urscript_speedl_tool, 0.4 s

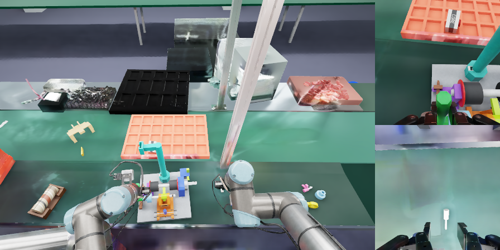R 183 856 409, 4 96 29, -100 3 3, 43. L -220 838 387, -3 87 50, 100 -2 9, 20. Camera 974, 0 73 68, 100 0 0

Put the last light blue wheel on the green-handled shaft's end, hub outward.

speedl(in_tool([-0.001, -0.060, 0.008, 0.01, -0.03, 0.03]), a=5) # right
rq_move(132) # right
speedl(in_tool([0.000, 0.005, 0.000, 0.00, 0.00, 0.00]), a=5) # left
rq_move(255) # left
